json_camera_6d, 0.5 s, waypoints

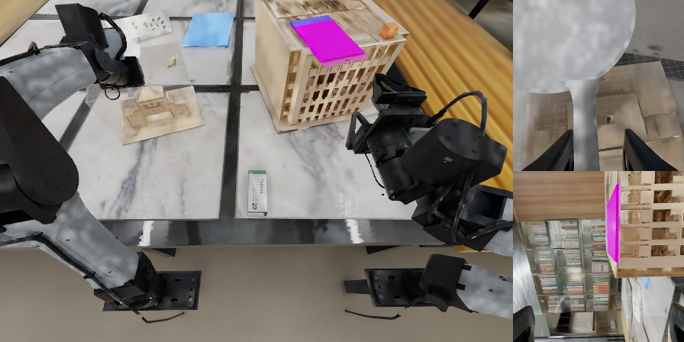R 213 -134 386, -5 -87 49, -2 49 87, 87. L -355 -269 581, -18 -33 93, 98 -18 12, 33. Camera 574, 1 -49 -87
{"right": {"position": [0.213, -0.134, 0.386], "rotation": [0.999, -0.029, 0.042, -0.022, 0.491, 0.871], "gripper": 0.087}, "left": {"position": [-0.355, -0.269, 0.581], "rotation": [-0.127, -0.927, -0.353, 0.976, -0.181, 0.124], "gripper": 0.033}}

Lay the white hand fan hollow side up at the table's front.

{"right": {"position": [0.212, -0.136, 0.384], "rotation": [0.998, -0.041, 0.053, -0.027, 0.487, 0.873], "gripper": 0.087}, "left": {"position": [-0.359, -0.270, 0.578], "rotation": [-0.128, -0.931, -0.341, 0.972, -0.185, 0.142], "gripper": 0.000}}
